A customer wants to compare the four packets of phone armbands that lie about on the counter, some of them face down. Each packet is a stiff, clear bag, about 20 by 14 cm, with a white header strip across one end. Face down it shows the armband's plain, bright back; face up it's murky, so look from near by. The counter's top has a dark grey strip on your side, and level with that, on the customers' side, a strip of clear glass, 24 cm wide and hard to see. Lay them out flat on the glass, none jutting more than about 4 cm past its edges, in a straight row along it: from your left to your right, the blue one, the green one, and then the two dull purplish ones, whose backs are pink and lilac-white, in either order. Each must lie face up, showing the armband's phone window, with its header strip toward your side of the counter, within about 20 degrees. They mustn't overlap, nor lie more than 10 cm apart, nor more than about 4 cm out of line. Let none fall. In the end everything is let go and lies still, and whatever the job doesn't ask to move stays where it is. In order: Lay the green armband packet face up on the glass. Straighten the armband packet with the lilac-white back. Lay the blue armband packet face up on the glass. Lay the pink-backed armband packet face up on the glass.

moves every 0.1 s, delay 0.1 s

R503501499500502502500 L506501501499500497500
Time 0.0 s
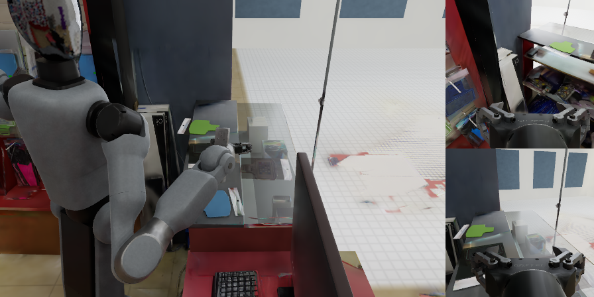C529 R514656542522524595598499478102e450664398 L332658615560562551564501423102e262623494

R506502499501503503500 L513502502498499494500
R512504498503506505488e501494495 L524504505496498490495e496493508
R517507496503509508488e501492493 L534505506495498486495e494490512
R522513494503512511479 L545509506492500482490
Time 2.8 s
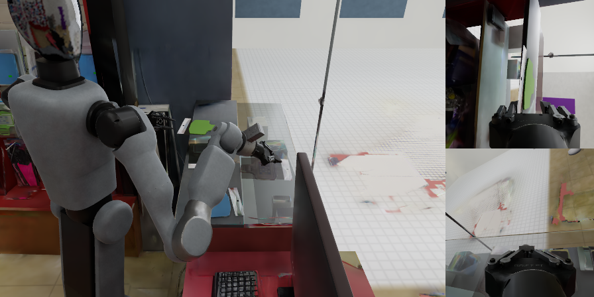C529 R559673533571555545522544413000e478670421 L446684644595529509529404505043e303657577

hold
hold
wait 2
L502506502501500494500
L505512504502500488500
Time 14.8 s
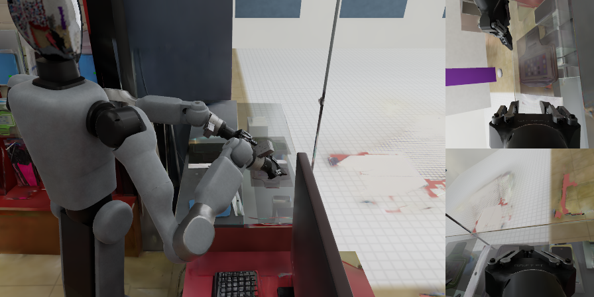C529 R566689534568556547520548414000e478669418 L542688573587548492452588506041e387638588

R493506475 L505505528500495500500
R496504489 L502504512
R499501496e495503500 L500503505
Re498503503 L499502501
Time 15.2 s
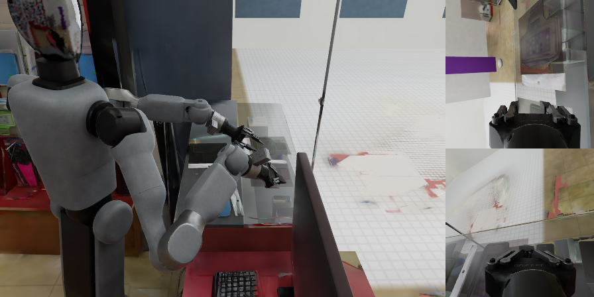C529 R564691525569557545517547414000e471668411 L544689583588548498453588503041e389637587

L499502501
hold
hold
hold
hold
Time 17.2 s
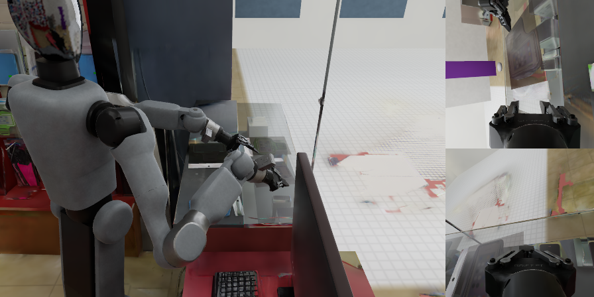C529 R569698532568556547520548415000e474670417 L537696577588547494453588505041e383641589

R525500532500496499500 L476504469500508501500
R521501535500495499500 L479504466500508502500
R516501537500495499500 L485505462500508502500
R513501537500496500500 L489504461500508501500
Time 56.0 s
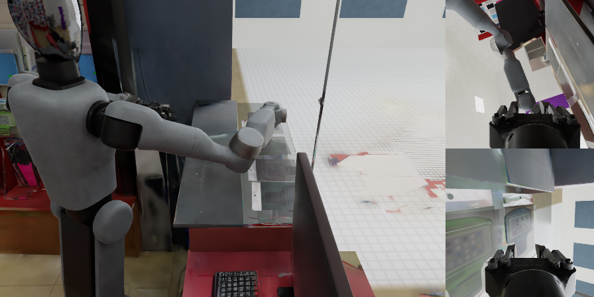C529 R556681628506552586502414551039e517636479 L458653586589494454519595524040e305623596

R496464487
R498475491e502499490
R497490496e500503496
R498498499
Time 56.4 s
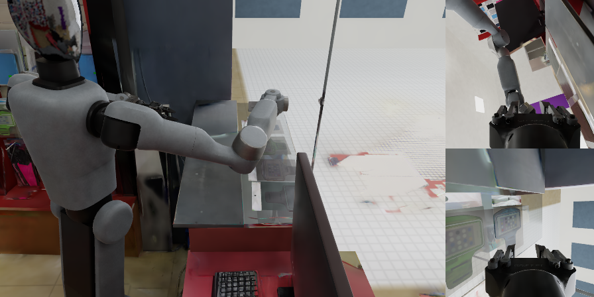C529 R555666622506551586501414551039e519632473 L458653586589494454519595524040e305623596

R498503499
R499503499
R499503499
R499503499
R499502499
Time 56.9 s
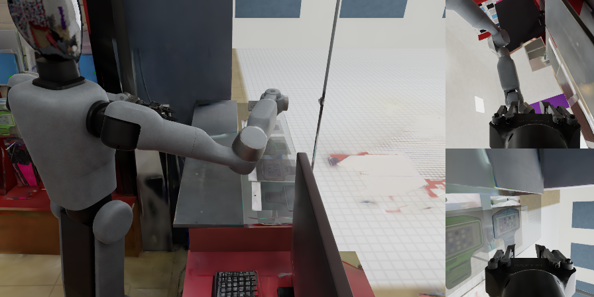C529 R555666622505551586502414551039e519633472 L458653586589494454519595524040e305623596

hold
hold
hold
hold
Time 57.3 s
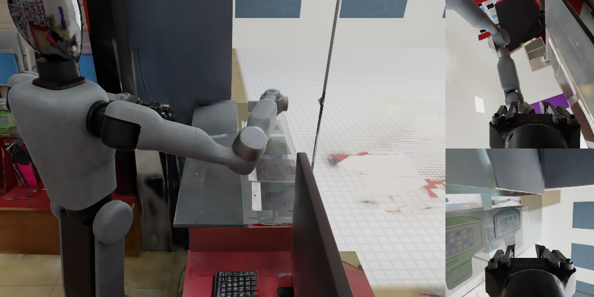C529 R555666622505551586501414551039e519633472 L458653586589494454519595524040e305623596

hold
hold
hold
hold
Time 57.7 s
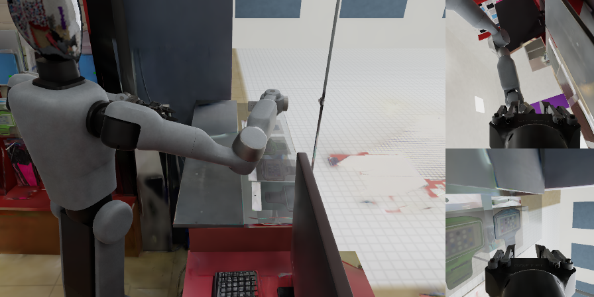C529 R555666622505551586501414551039e519633472 L458653586589494454519595524040e305623596

hold
hold
hold
hold
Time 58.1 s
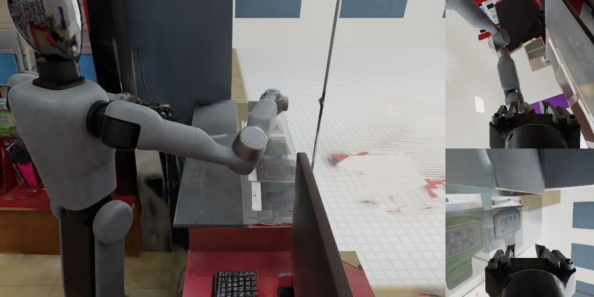C529 R555666622505551586501414551039e519633472 L458653586589494454519595524040e305623596

done
